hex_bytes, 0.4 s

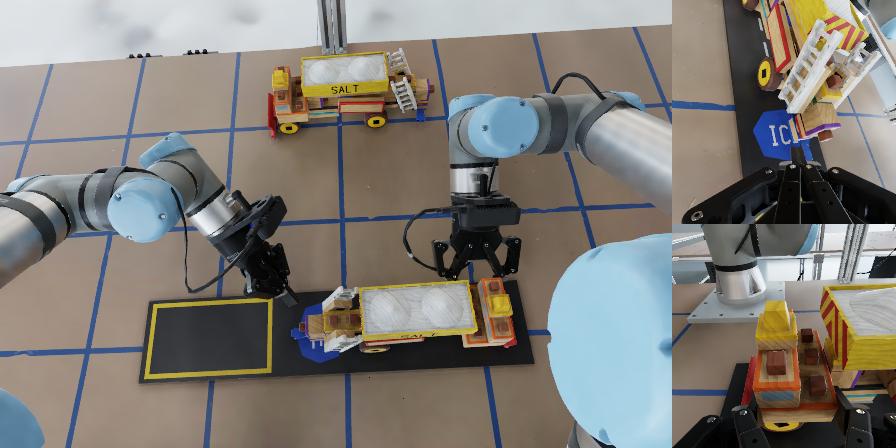R 194 728 177, 3 53 -85, -100 0 -3, 65. L -120 731 177, 53 64 -55, -18 -55 -81, 0. Camera 807, -5 92 40, 100 6 0

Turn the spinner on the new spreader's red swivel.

800800800800800800B9A75B84E8269B390A96DFF4
